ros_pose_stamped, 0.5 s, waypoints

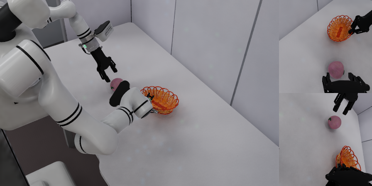R 417 -58 62, 43 54 -72, 75 24 62, 6. L 365 153 81, 30 -40 -86, -80 -60 0, 62. Camera -63 -815 1013, 36 61 -70, 86 -51 0
right_pose: {position: {x: 0.4167, y: -0.0577, z: 0.0622}, orientation: {x: 0.495, y: 0.785, z: 0.370, w: 0.042}}
right_gripper: {position: 0.0056}
left_pose: {position: {x: 0.3653, y: 0.1526, z: 0.0811}, orientation: {x: 0.863, y: -0.434, z: 0.233, w: 0.115}}
left_gripper: {position: 0.0622}

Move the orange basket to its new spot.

right_pose: {position: {x: 0.3340, y: -0.0233, z: 0.0606}, orientation: {x: 0.496, y: 0.766, z: 0.409, w: 0.022}}
right_gripper: {position: 0.0000}
left_pose: {position: {x: 0.3653, y: 0.1525, z: 0.0810}, orientation: {x: 0.863, y: -0.434, z: 0.233, w: 0.116}}
